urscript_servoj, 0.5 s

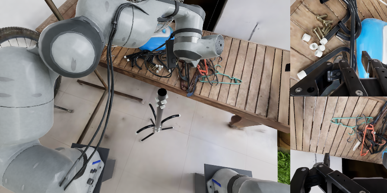R joints -4 -63 -6 -162 -2 127 -6, 350 -381 728, 47 -1 -88, 0 100 -1, 87. L joints -10 51 -42 -89 79 97 -12, 614 8 445, 44 57 -69, 75 19 63, 29. Camera 69 1 1067, 40 12 -91, 15 -99 -6
servoj([-0.0785, -1.0942, -0.0991, -2.8235, -0.0347, 2.2142, -0.1070]) # right
rq_move(1) # right
servoj([-0.1782, 0.8825, -0.7334, -1.5462, 1.3758, 1.6872, -0.2119]) # left
rq_move(170) # left

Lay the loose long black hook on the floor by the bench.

servoj([-0.2963, 1.0525, -0.6756, -1.2625, 1.3865, 1.6490, -0.0486]) # left
rq_move(169) # left
